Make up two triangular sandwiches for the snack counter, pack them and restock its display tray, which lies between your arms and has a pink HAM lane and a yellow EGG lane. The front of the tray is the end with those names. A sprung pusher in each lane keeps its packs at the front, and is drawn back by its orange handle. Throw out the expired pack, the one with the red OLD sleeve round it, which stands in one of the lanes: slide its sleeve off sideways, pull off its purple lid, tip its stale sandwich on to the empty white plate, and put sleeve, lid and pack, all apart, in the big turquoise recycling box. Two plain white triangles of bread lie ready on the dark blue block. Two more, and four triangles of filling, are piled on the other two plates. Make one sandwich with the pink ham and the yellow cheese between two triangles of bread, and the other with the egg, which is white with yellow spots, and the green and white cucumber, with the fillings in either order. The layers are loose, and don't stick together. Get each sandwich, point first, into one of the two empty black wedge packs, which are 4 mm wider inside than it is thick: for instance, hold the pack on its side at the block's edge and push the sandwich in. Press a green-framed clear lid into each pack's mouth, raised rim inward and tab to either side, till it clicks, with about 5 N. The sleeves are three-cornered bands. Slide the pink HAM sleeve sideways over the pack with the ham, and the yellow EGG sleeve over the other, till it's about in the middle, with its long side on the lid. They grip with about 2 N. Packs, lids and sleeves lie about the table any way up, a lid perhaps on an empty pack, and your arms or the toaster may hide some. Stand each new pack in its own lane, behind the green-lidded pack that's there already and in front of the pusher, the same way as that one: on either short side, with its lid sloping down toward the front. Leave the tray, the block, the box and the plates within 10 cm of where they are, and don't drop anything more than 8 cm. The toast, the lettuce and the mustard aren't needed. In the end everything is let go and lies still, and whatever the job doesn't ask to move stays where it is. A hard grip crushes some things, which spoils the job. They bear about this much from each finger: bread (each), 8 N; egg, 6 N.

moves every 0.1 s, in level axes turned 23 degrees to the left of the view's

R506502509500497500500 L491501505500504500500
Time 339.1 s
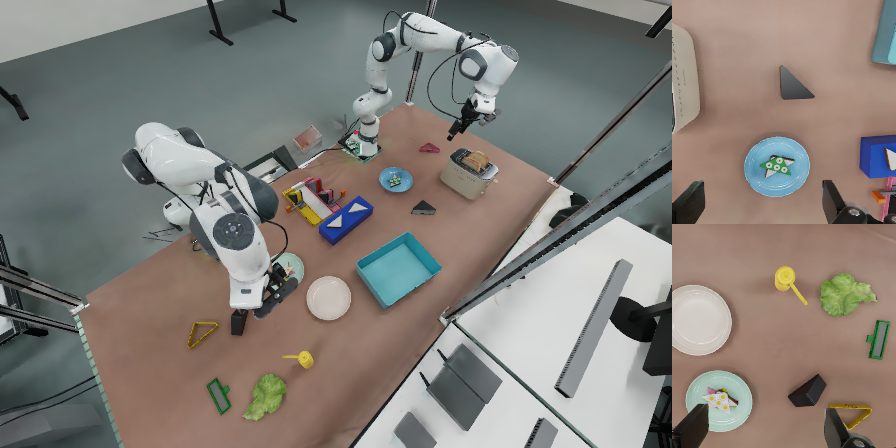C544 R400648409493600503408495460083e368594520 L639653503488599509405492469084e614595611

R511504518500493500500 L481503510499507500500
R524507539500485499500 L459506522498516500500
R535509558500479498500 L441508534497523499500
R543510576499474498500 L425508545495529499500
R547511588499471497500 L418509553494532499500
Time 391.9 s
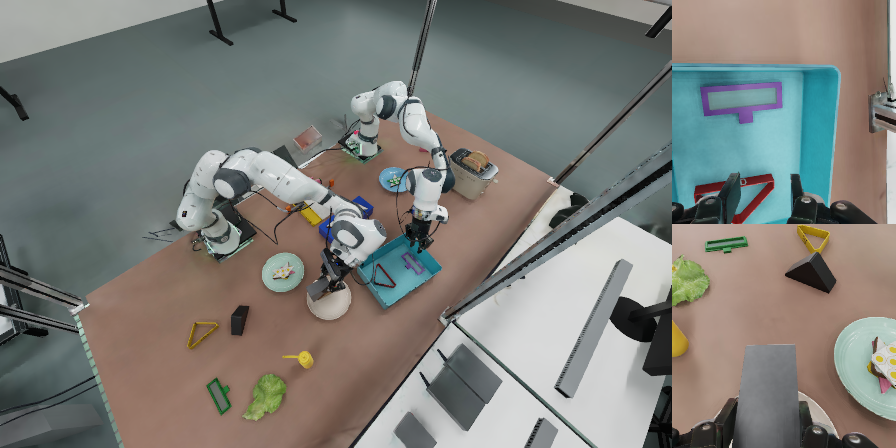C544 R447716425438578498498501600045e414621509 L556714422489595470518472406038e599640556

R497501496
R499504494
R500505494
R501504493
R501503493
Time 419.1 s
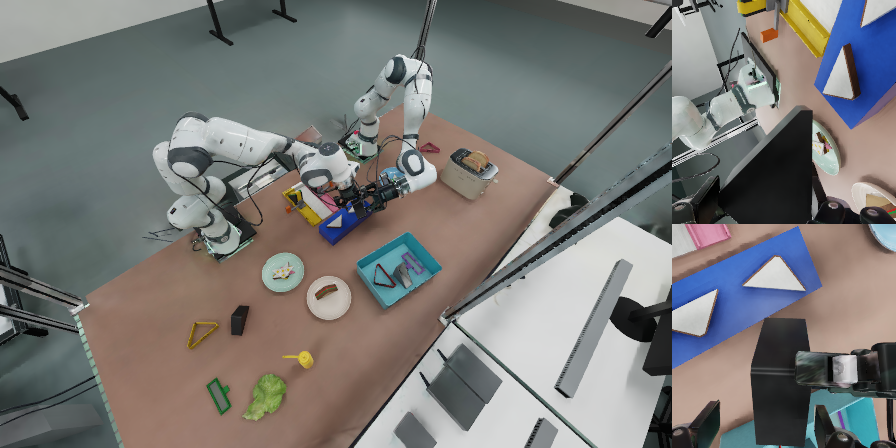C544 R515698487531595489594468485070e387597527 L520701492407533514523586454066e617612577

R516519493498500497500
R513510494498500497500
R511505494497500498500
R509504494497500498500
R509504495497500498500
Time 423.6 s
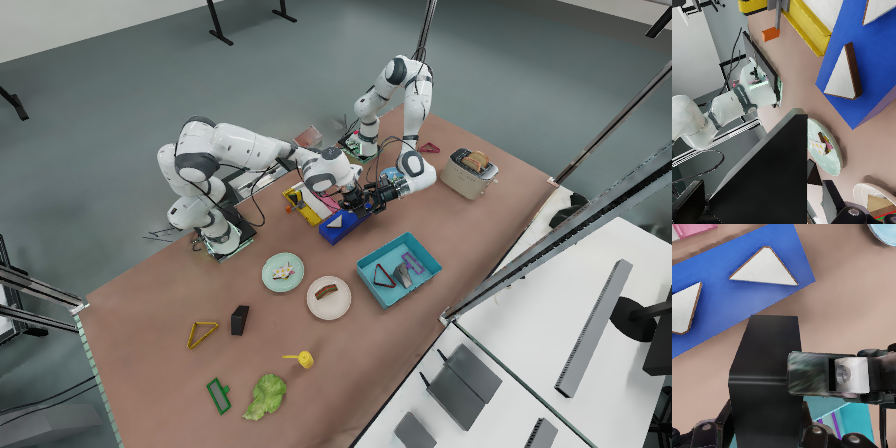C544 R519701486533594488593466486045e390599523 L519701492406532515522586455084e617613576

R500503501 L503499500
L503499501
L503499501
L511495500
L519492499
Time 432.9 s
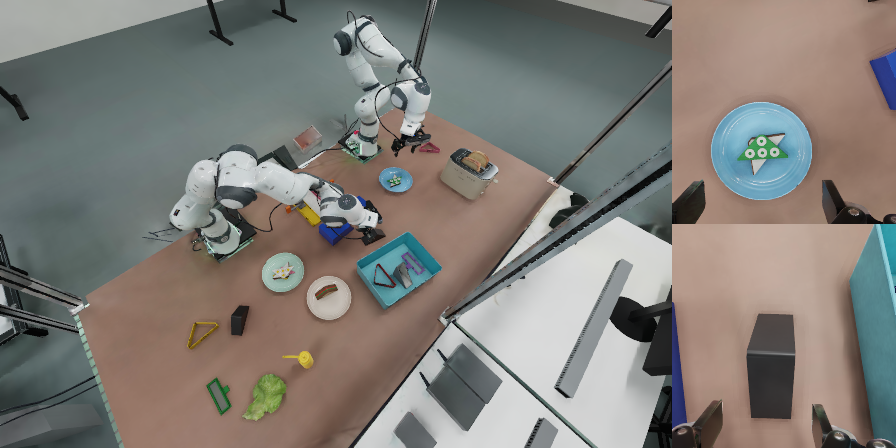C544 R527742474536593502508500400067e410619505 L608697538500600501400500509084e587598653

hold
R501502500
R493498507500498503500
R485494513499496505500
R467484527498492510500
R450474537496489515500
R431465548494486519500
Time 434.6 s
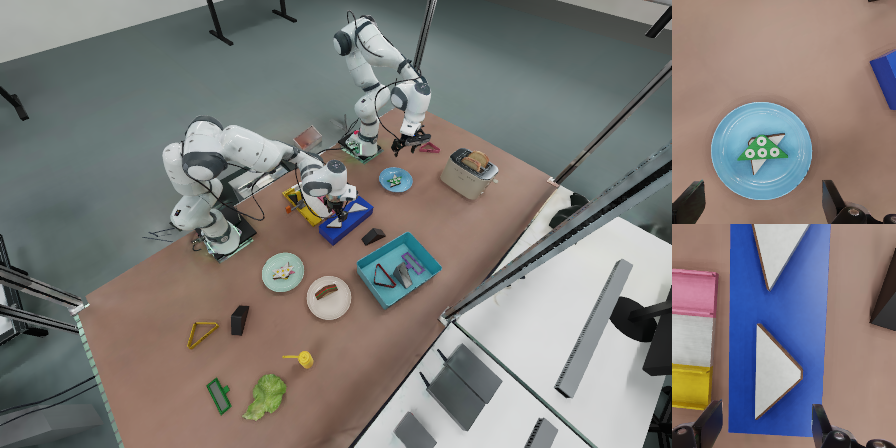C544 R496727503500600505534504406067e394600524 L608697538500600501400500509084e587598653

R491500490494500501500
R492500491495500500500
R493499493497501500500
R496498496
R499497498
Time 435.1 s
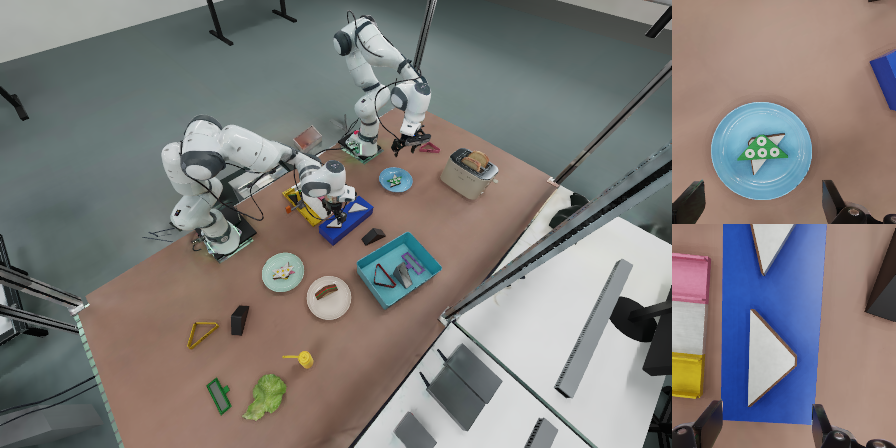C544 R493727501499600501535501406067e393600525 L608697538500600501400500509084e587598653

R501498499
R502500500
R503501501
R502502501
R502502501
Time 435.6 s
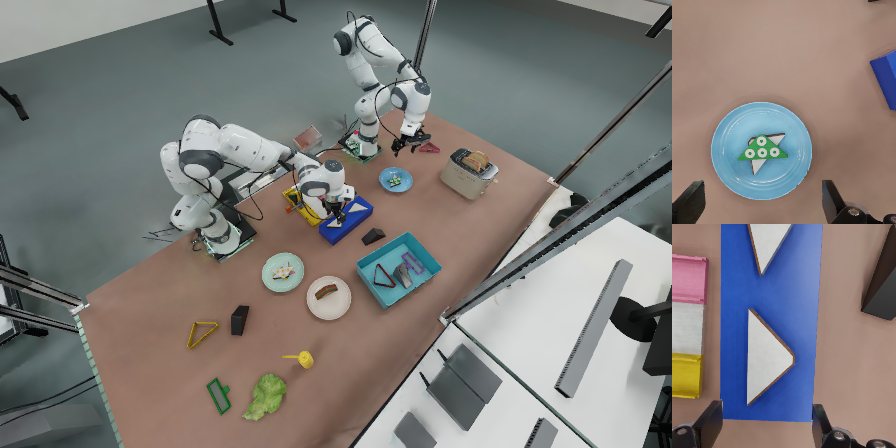C544 R493726501500600500535500406067e393599525 L608697538500600501400500509084e587598653

R502502501
R502502501
R502502501
R502501501
R502501501
R504506502
R506510503
R511520505
R516528507
R518533508
R520534507501501500500
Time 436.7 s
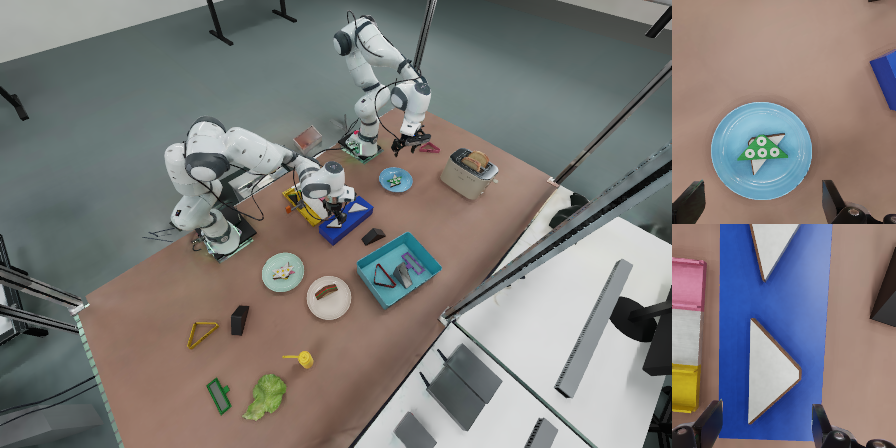C544 R495733503500600499535499406067e396602523 L608697538500600501400500509084e587598653

R518529504
R516525500
R513520498
R511517497
R509514497
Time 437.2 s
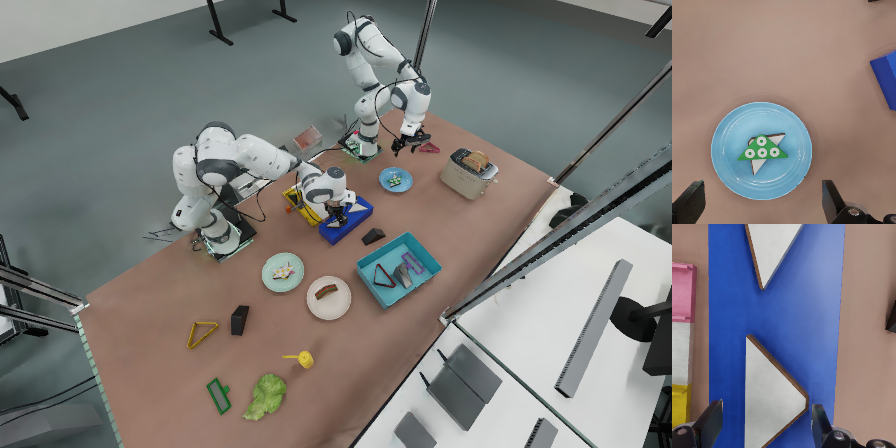C544 R498741505500600500534500406067e401605520 L608697538500600501400500509084e587598653

R508511497
R508508497
R508507497
R508505497
R508505497
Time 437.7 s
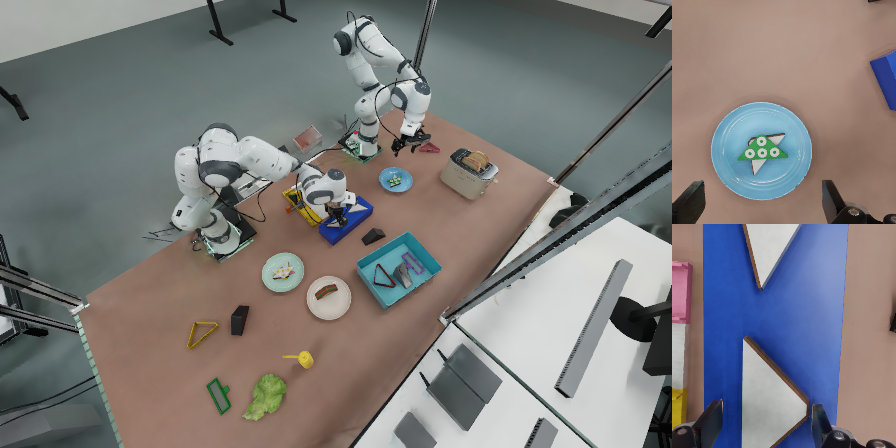C544 R498743505500600500534500406067e403606519 L608697538500600501400500509084e587598653

R507504497
R507503497
R507503497
R507503497
R507503497
R505503498
R502502499
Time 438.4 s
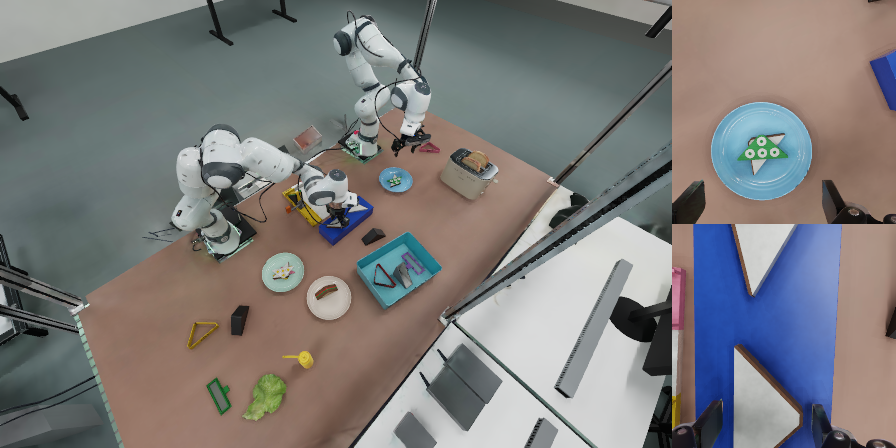C544 R500744504501600500534500406067e404608519 L608697538500600501400500509084e587598653

hold
R498499500
R498498501
R498497501
R497497500
R497498500
R497498500
R497498500
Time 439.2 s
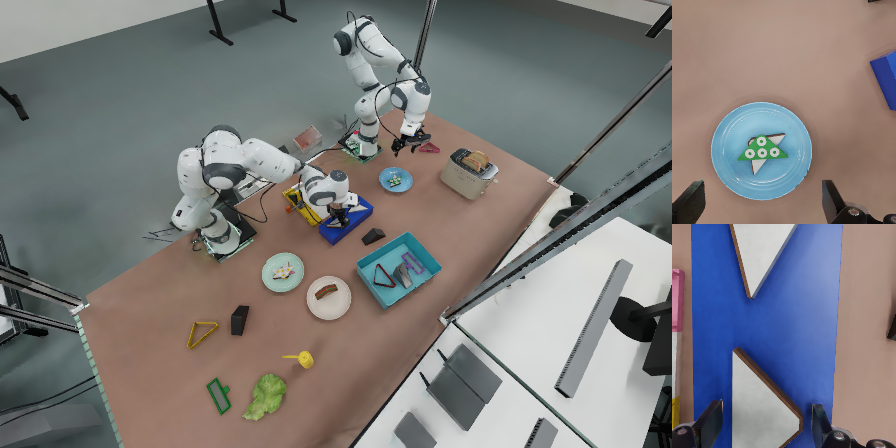C544 R500745504500600500534500406067e405608518 L608697538500600501400500509084e587598653

R498497500
R498497500
R499497500
R498497500
R498497500
R498498500
R498498500
R498500501
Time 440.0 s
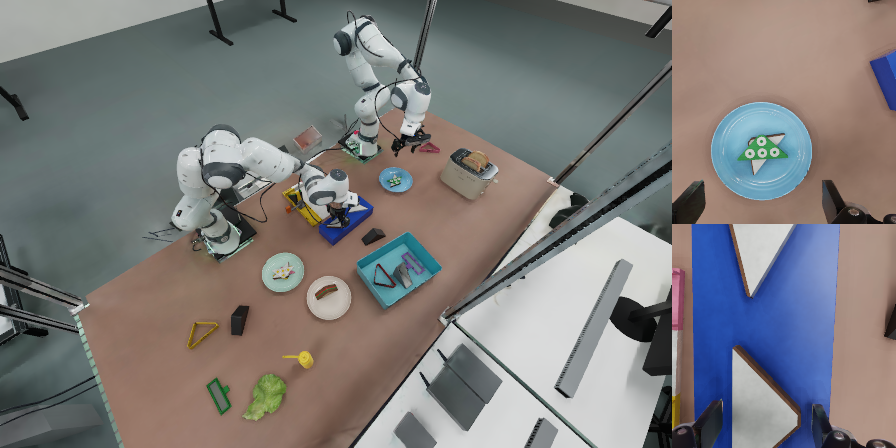C544 R500744504500600500534500406067e404608519 L608697538500600501400500509084e587598653

R498500501
R498501501
R498501501
R498501501
R498501501
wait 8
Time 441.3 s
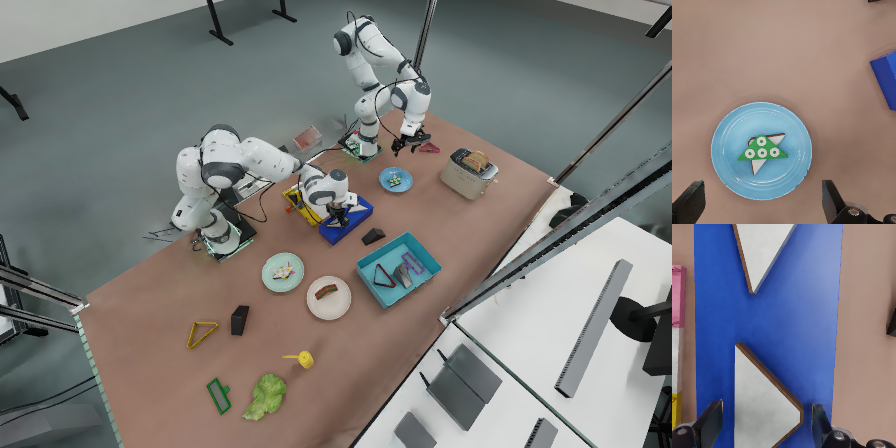C544 R499744504500600500534500406067e404608519 L608697538500600501400500509084e587598653

R501500500500500500486
R501500500500500500486
R501500500500500500486
hold
hold
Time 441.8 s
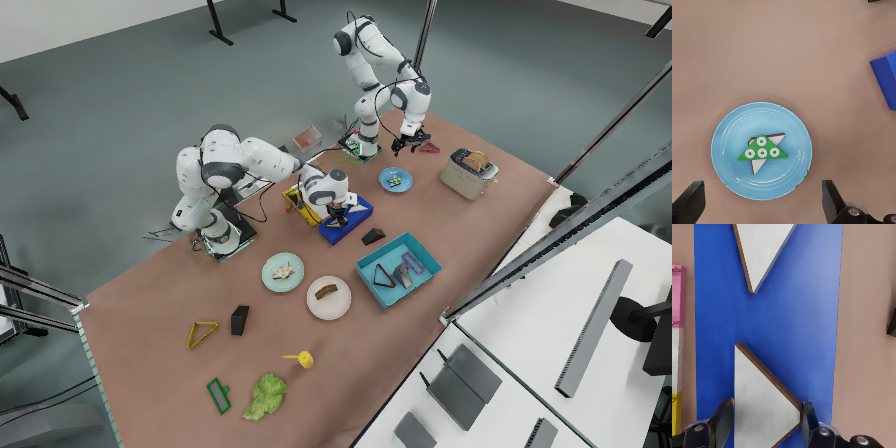C544 R499744504500600500534500406052e404607519 L608697538500600501400500509084e587598653

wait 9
R501498500
R501495500
R501491500
R500488499
R499489499
R498491500
R497494500
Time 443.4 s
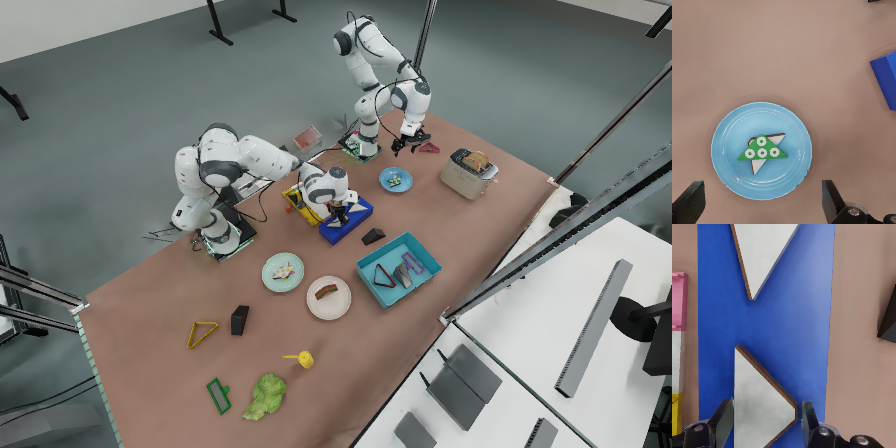C544 R500741503501600499534499406052e403606520 L608697538500600501400500509084e587598653

R496497501
R496498501
R496499501
R496499502
R497498502
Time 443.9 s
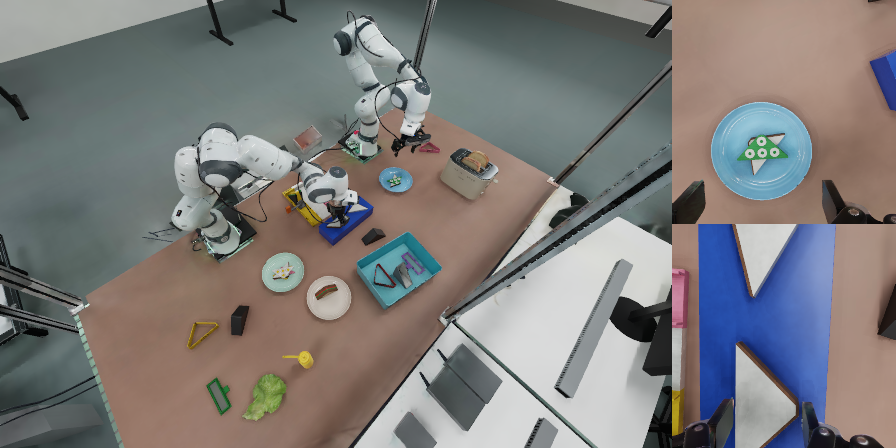C544 R500741503500600499534499406052e403606520 L608697538500600501400500509084e587598653

R499498501
R500498501
hold
hold
hold
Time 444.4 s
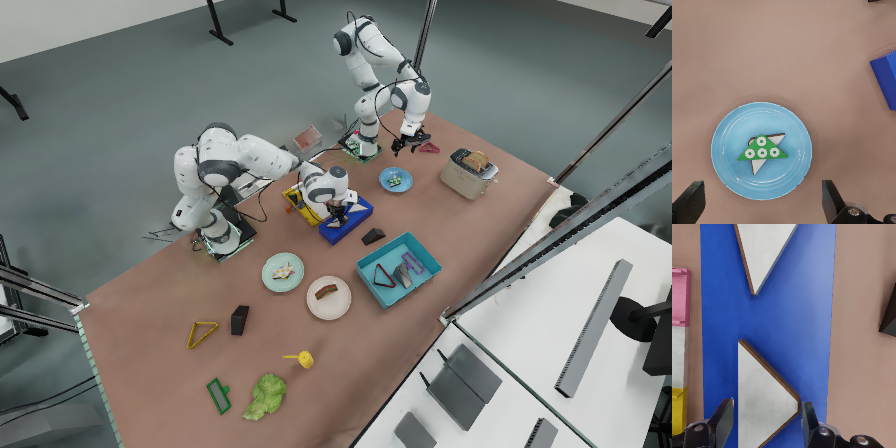C544 R499740504500600499533500406052e402606520 L608697538500600501400500509084e587598653

hold
hold
hold
R501501500500500500511
R501502500500500500512
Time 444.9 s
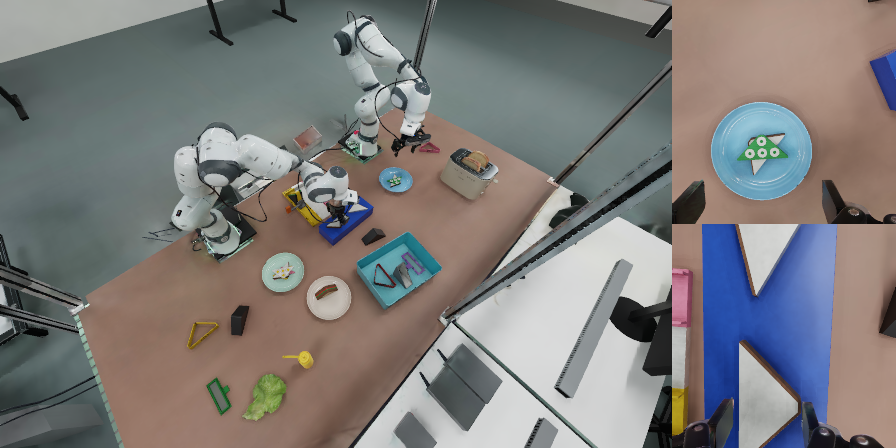C544 R499740504500600500534500406058e402606520 L608697538500600501400500509084e587598653

R501505500500500500511
R501508500
R501510500
R501513500
R501514500
R501514500
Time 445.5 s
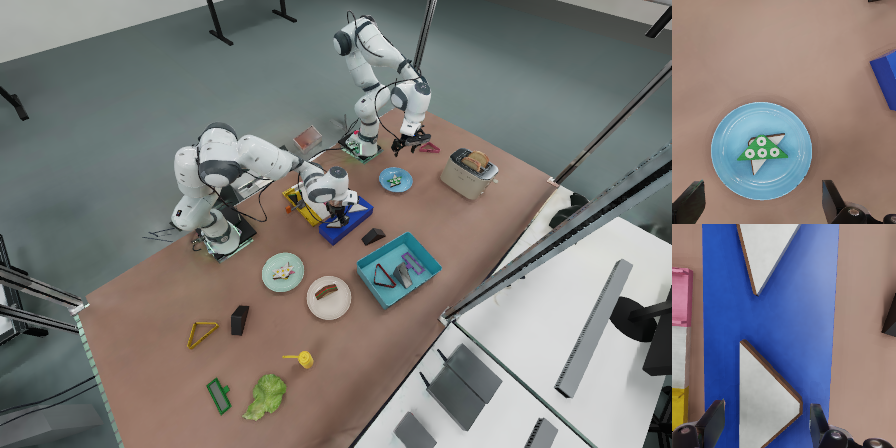C544 R499741504499600500534500406064e402606520 L608697538500600501400500509084e587598653

R502514500
R503513499
R503511499
R504510498
R504509498
R504509498
R504509498
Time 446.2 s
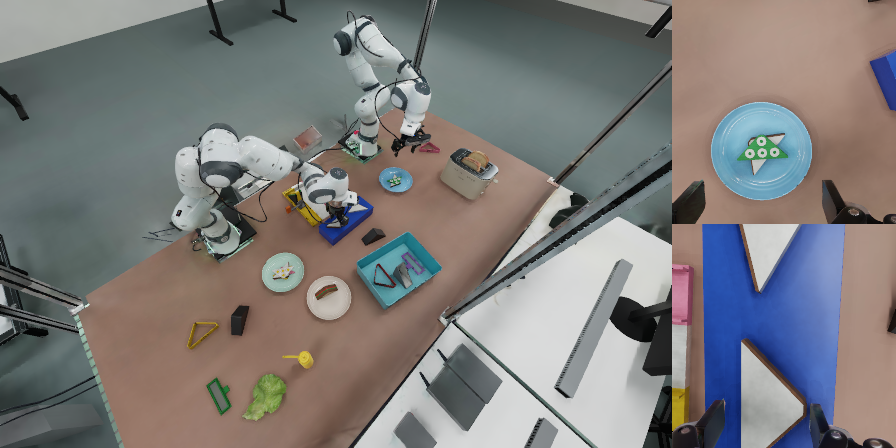C544 R499742504499600501534501406064e403607519 L608697538500600501400500509084e587598653

R504509498
R504507497
R503505497
R502501498
R501499499
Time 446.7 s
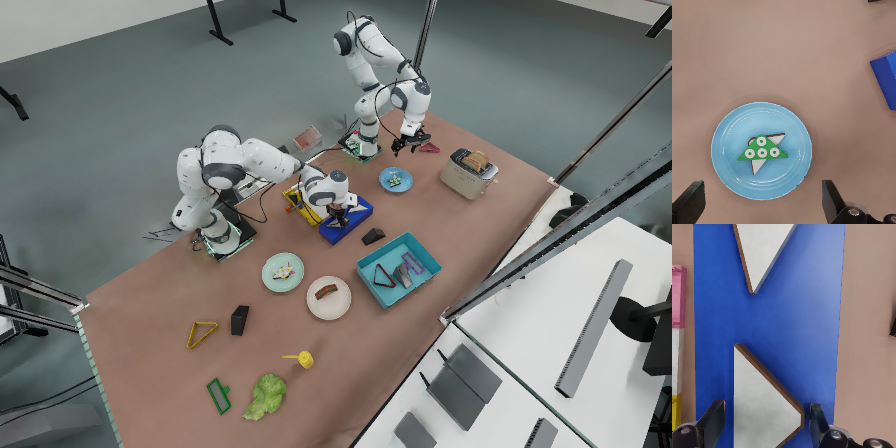C544 R499745504500600501534501406064e404608518 L608697538500600501400500509084e587598653

R501497500
R501497500
R500498499
R499498499
R498499499
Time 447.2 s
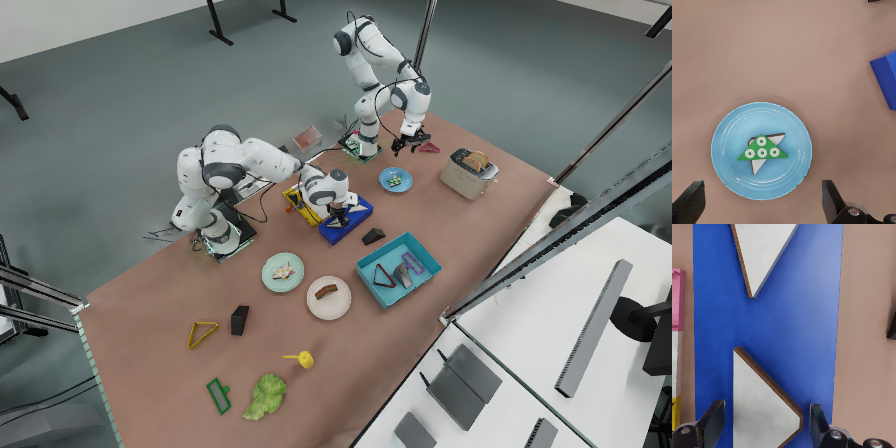C544 R500745504500600500534500406064e405608518 L608697538500600501400500509084e587598653

R498499499
R498499500
R498499500
R498499500
R498499500500500500488
R498499500500500500488
R498499500500500500489
R498499500
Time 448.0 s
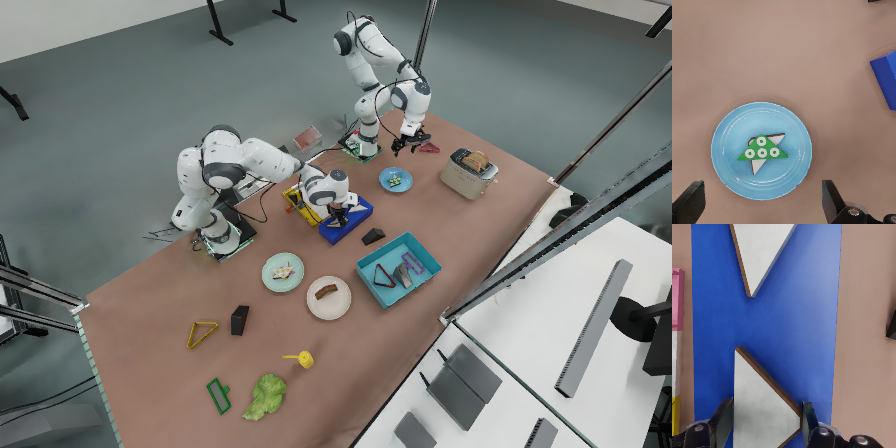C544 R500744504500600500534500406052e404608518 L608697538500600501400500509084e587598653

R498499500
R498499500
R498499500
R498499500
R498499500
R498499500
R498499500
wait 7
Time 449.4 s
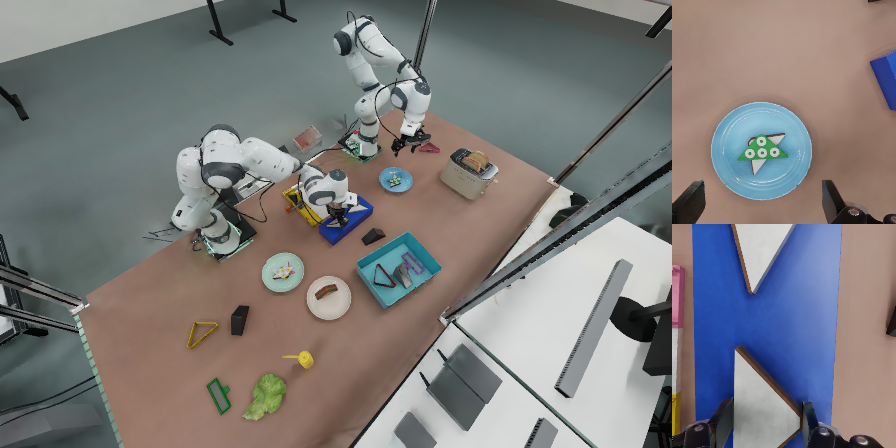C544 R499744504500600500534500406052e404607519 L608697538500600501400500509084e587598653

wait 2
R501497501
R501495501
R501491501
R501488501
R500489502
R499491503
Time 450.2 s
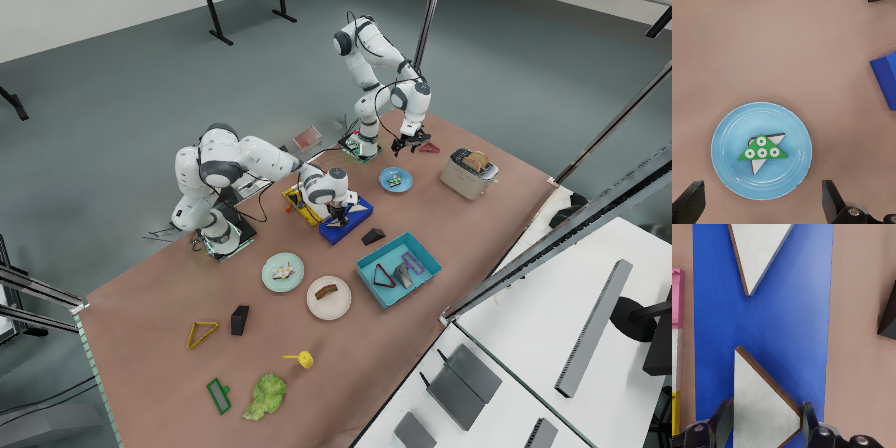C544 R500742503501600499534499406052e403607519 L608697538500600501400500509084e587598653

R499495504
R499497504
R499499504
R499499504
R500499504
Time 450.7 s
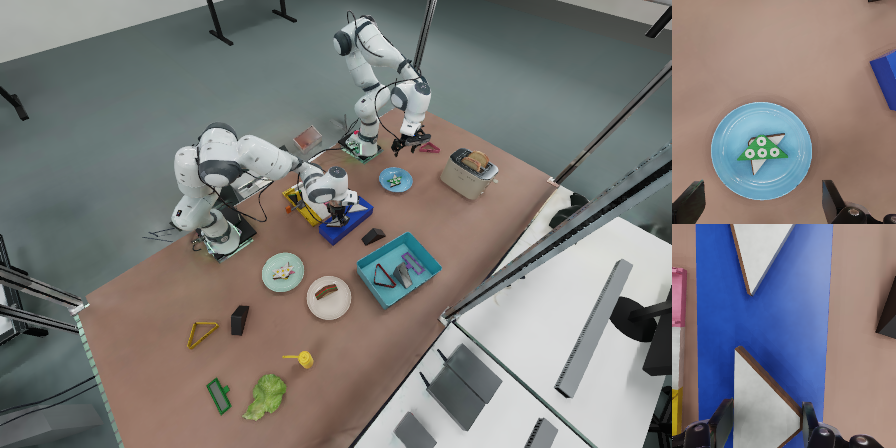C544 R499741503500600498534499406052e402606520 L608697538500600501400500509084e587598653

R500499504
R501499503
R501499502
hold
hold
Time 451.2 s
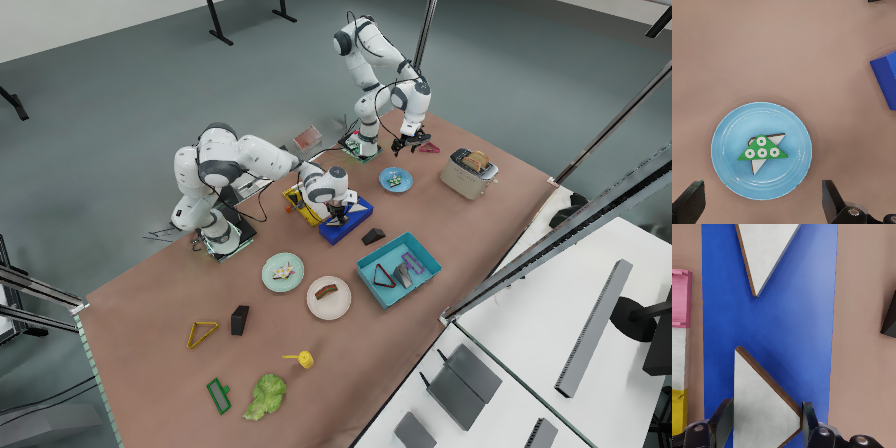C544 R499741504500600500534500406052e402606520 L608697538500600501400500509084e587598653

hold
hold
hold
R500499499500504500500
R500498499500509500500
R498496499500519500500
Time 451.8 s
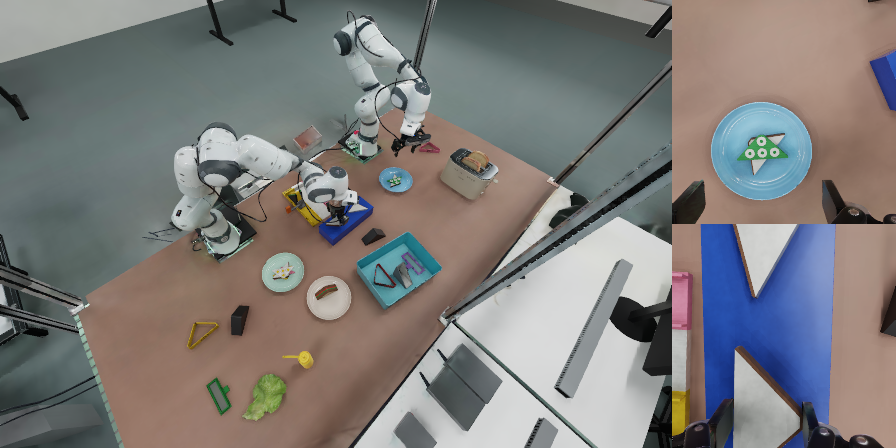C544 R499740504500600501532500405052e402606520 L608697538500600501400500509084e587598653

R497495498499528500500
R495496497499535501500
R494497497499539501500
R493499498499540501500
R493500499498541501500
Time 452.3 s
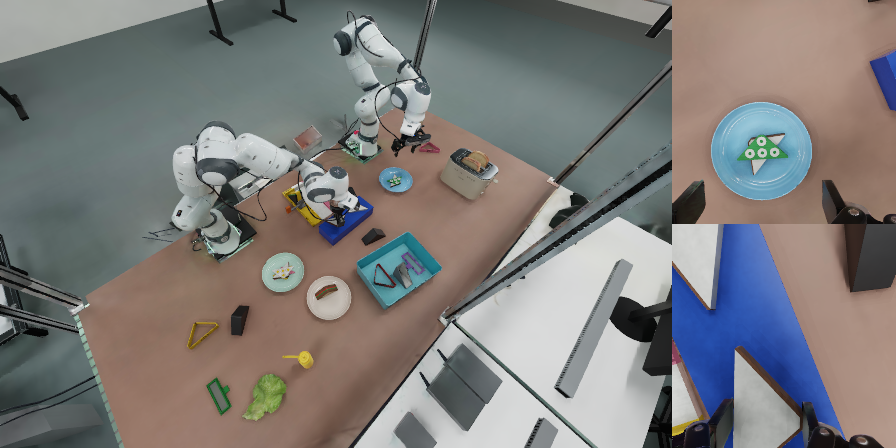C544 R499739503500600502488502401052e401605521 L608697538500600501400500509084e587598653

R492501500498542501500
R492501500498542500500
R492501500498542500500
R492500499498542500500
R493500499498542499500
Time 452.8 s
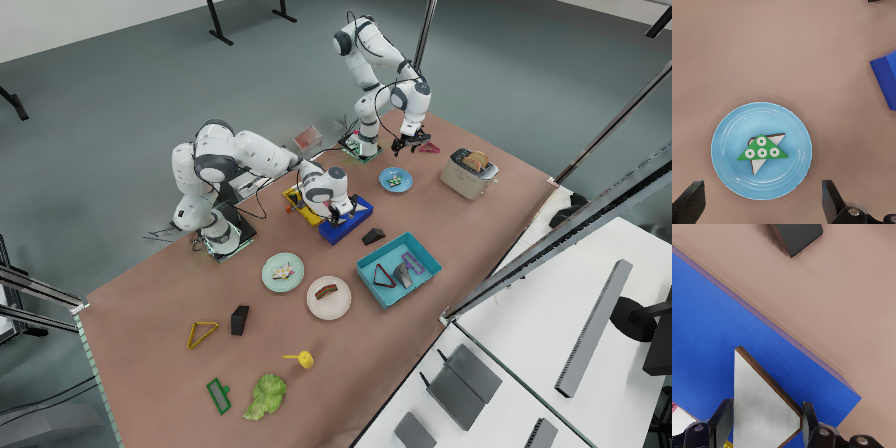C544 R496739503499600501444500417052e401604523 L608697538500600501400500509084e587598653

R494501499498542499500
R494501499498540499500
R495501499498538499500
R496502499498531498500
R497502499498524498500
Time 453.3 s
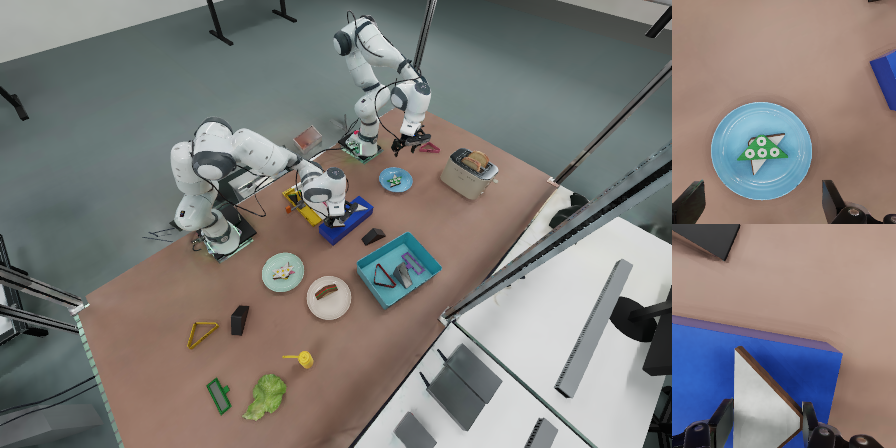C544 R494738503498600502411499455052e400603525 L608697538500600501400500509084e587598653

R499502500498515498500
R500502500498509498500
R502501500498505498500
R502502500498504498500
R502502500498503498500
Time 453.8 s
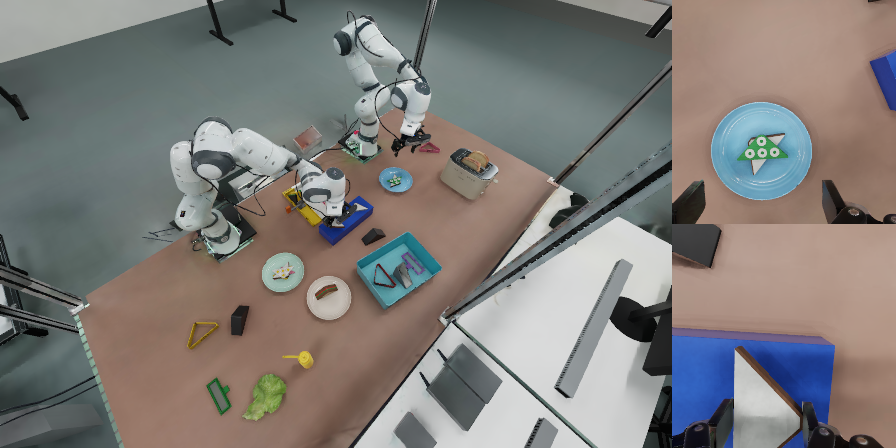C544 R494738502498600501407499463052e400603526 L608697538500600501400500509084e587598653

R501502500498502498500
hold
hold
hold
hold
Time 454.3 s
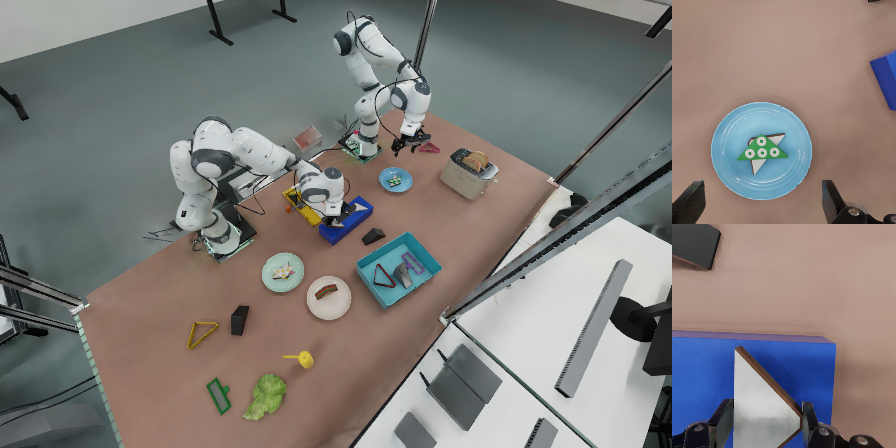C544 R494739503500600500406500465052e400603527 L608697538500600501400500509084e587598653

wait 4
R500504499
R500507499
R500512499
R500516499
R501517498
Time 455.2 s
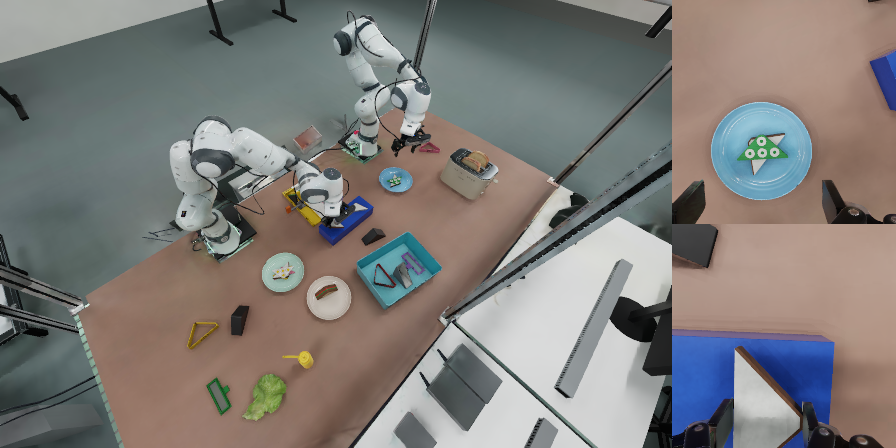C544 R493740503500600500406500465052e400603527 L608697538500600501400500509084e587598653

R502518498
R504515497
R505513497
R505511497
R505509497
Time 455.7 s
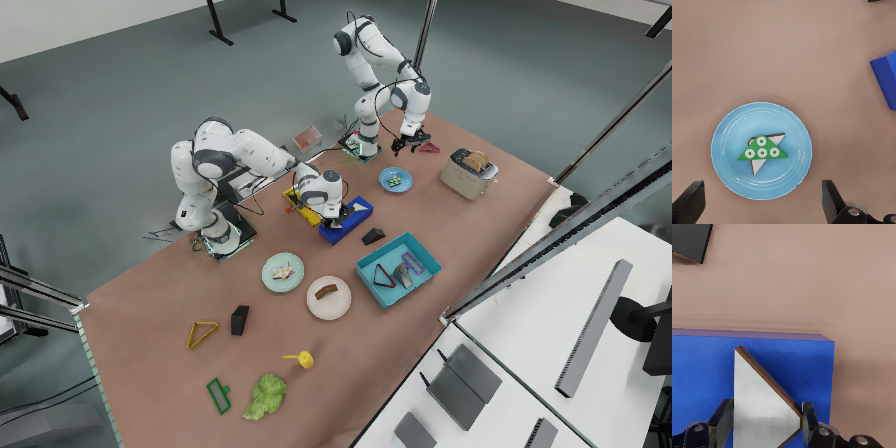C544 R492742503500600501406501465052e401603526 L608697538500600501400500509084e587598653

R505508497
R505508497
R505508497
R505506497
R505503497
R505500498
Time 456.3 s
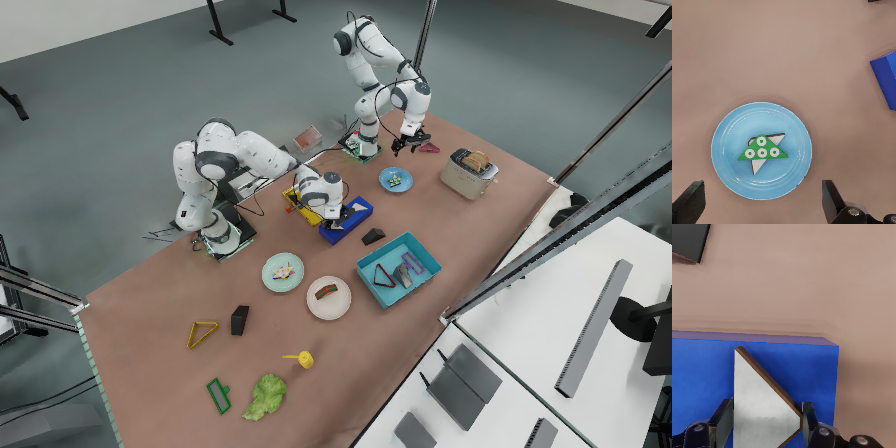C544 R493745503500600500406500465052e402604525 L608697538500600501400500509084e587598653

R504499498
R501498500
hold
R498499501
R497499501
R497499501
R497499501
R497499501
R498499501
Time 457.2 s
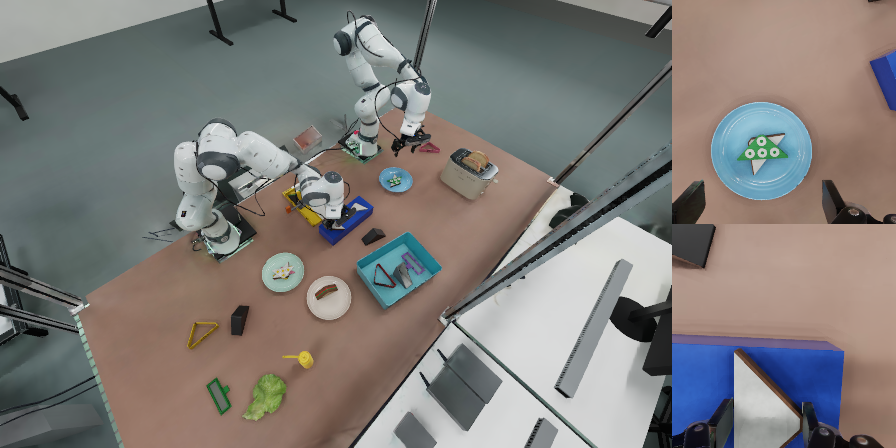C544 R494744502500600500406500465052e403605525 L608697538500600501400500509084e587598653

R498499501
hold
hold
hold
R500499500500500500512 L493503498500505500481
R500499500500500500512 L485507495500511500481
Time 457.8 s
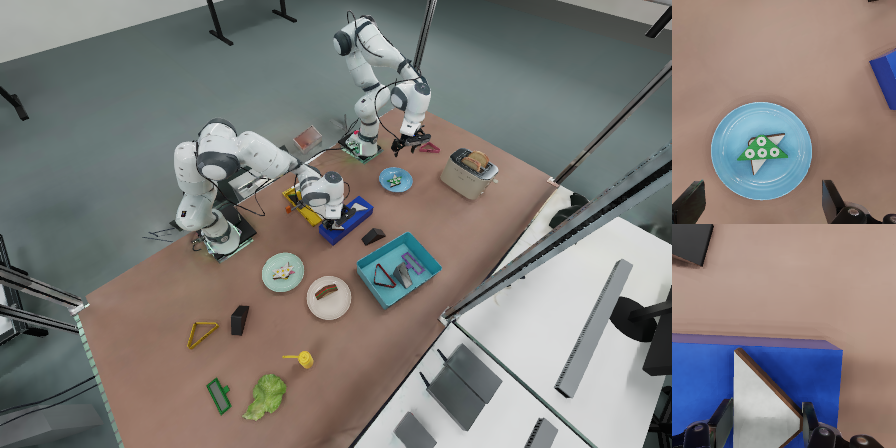C544 R494744502500600500406500465058e403605525 L607697538501600501401500510076e588598652

R500496500500500500512 L467515489500524500482
R500494500 L452523483499534501500
R498483500 L439529477499543501500
R496472499500499500500 L432534474500548501500
R481466494500494500500 L430535473500550501500
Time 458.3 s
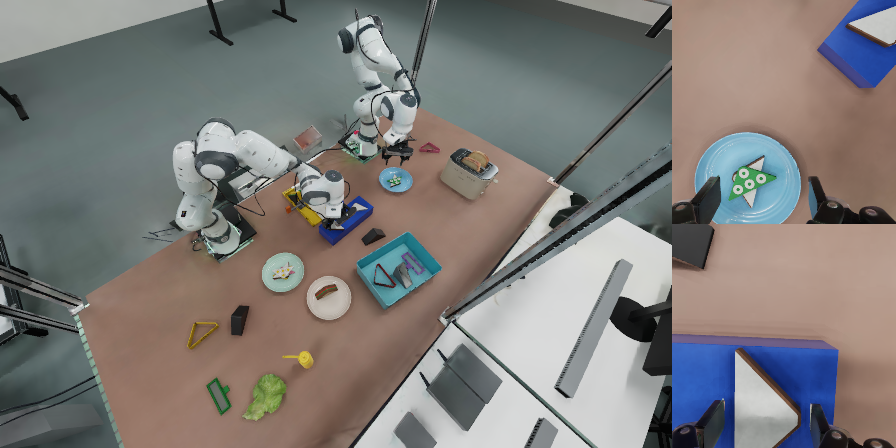C544 R493741502499600499407499464064e401604526 L589704533502600500415502553065e592596646

R466464490501489500500 L429536472501551502500
R441475483501481499500 L429536471501551502500
R419486478502477499500 L429536471501551502500
R404496477503473499500 L429536471501551502500
R400500478503472497500 L427536471501551502500
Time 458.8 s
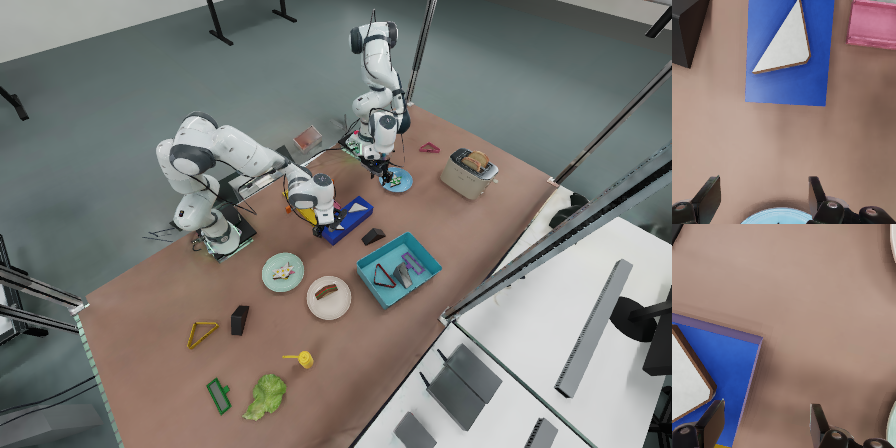C544 R472735493496600499419496442064e387597529 L564716524503600499465502594065e597593625

R401501478503471496500 L431534473502548502500
R402501477502471495500 L434532475502545503500
R404500477502471495500 L448525480502535503500
R406500476501472495500 L461519484501525503500
R408500476501472495500 L477511490500515502500
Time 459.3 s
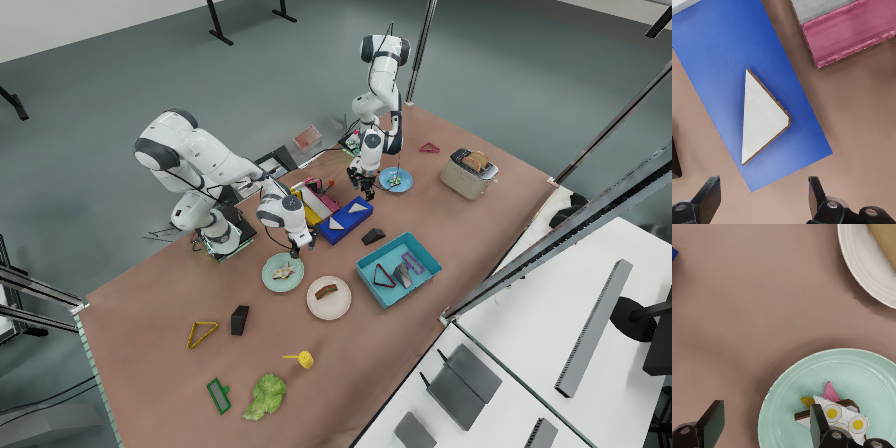C544 R436737481495600501446498416064e370592535 L544726517502600501511499599065e599597603

R410500476501472494500 L487505494499509501500
R421500479500475494500 L493500497499505501500
R432499482499478495500 L496499499499503501500
R455498489498484496500 L497499500
R473498494497489496500 L497500501
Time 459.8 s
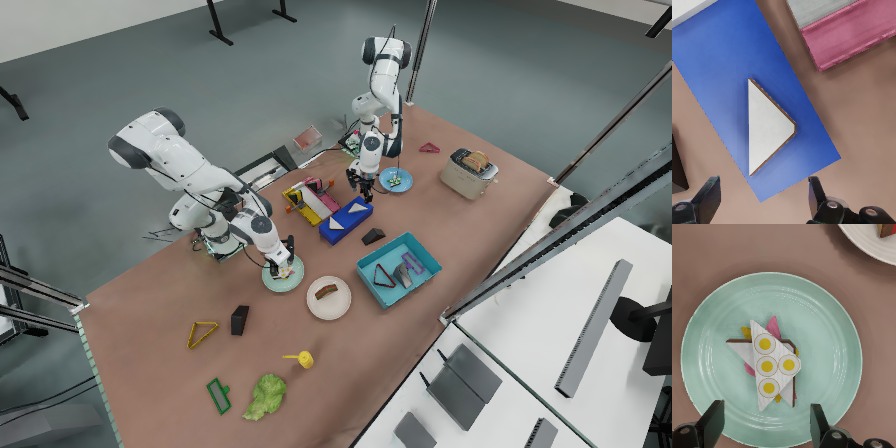C544 R410738474496600503470502404064e359591540 L543727516501600501515499599065e600598600

R489498498497493496500 L497500501
R495498499497496497500 L498500501
R497498499497497497500
R497498498498498497500
R497498499498498497500
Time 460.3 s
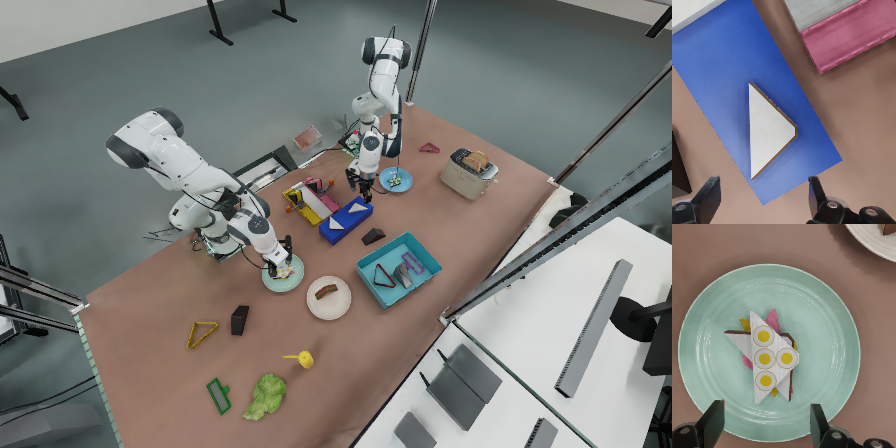C544 R409738474496600503474502404064e358591541 L542727516501600500517500599065e599598600

R497498499498498497500 L501500502
R497498499498498497500 L501500502
R497498500498499497500 L501500502
R498498500 L501500502
hold
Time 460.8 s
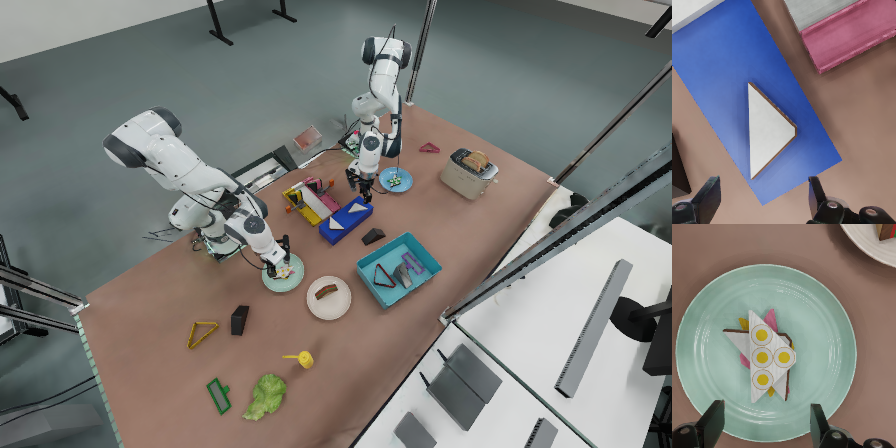C544 R408737473499600500476500403064e356591542 L542727516501600500517500599065e599598600

hold
hold
hold
hold
hold
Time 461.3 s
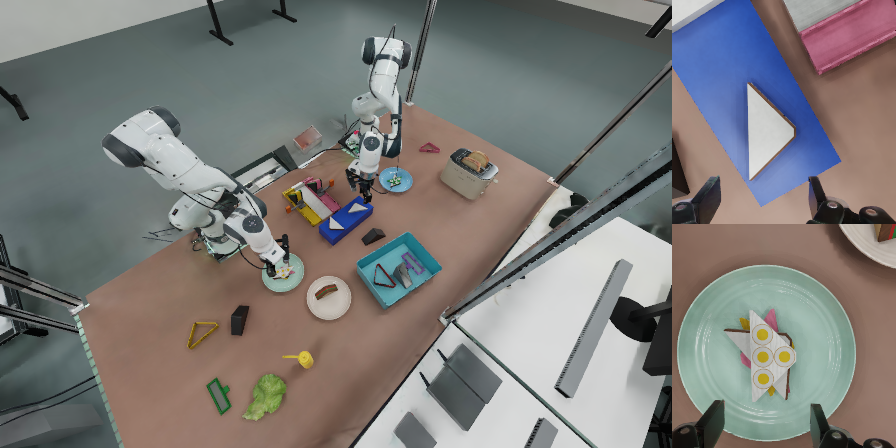C544 R408737473500600500476500403064e355591543 L542727516500600500516500599065e599598600

hold
hold
hold
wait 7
L497505500
L494509501
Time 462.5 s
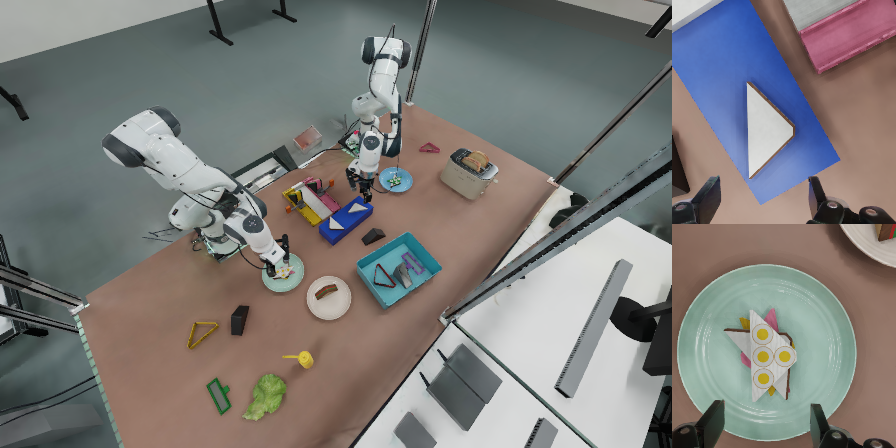C544 R408737473500600500476500403064e355591543 L542727516500600500516500599065e599598601

L488518502
R502500499 L483527502
L479533501
L478537499
L481536497
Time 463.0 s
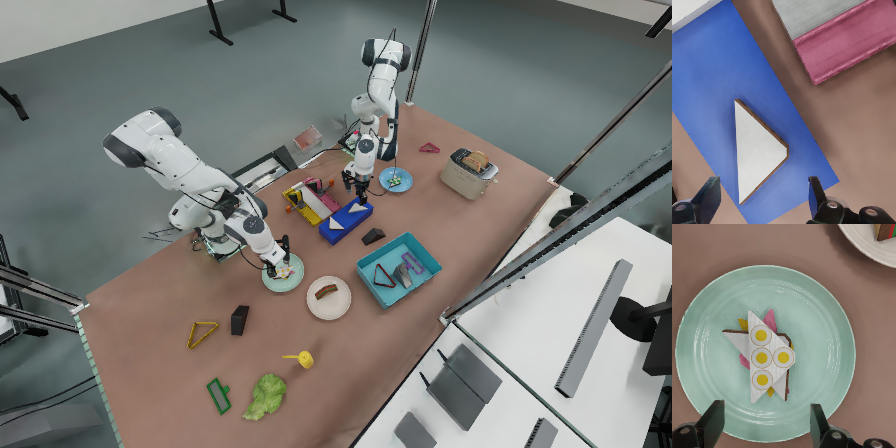C544 R408737473500600500475500403064e356591542 L538733519500600500518500598065e598600597

L485533495
L489529492
L492526491
L492521490
L492518491
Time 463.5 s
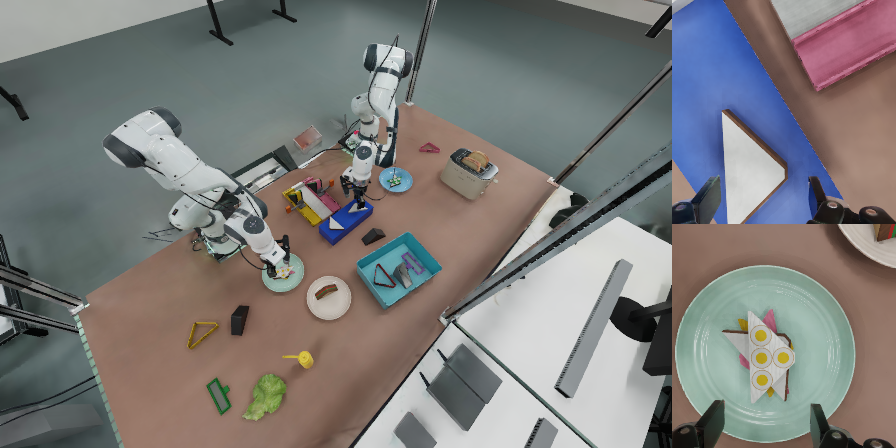C544 R408737473500600500475500403064e356591542 L536741520500600500518500598065e598602592

L492515491
L492513491
L492512491
L492511491
L492510491
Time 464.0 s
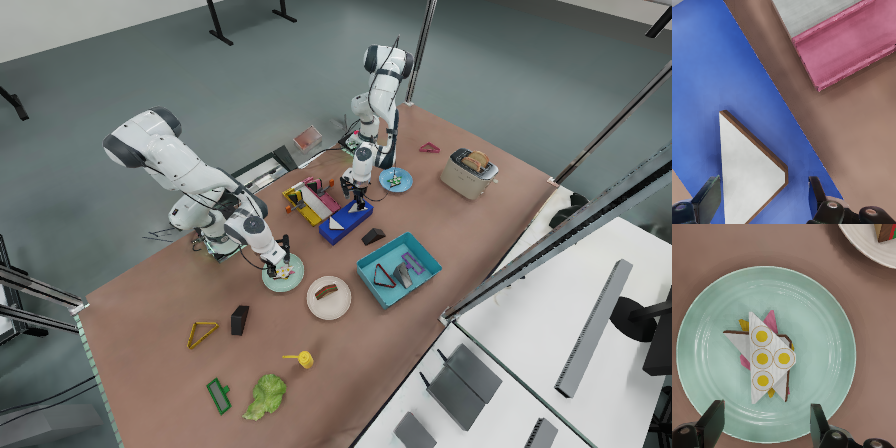C544 R408737473500600500475500403064e356591542 L536742520500600500518500598065e598603590

L492510491
L492510491
L492509493
L494508496
L497505498
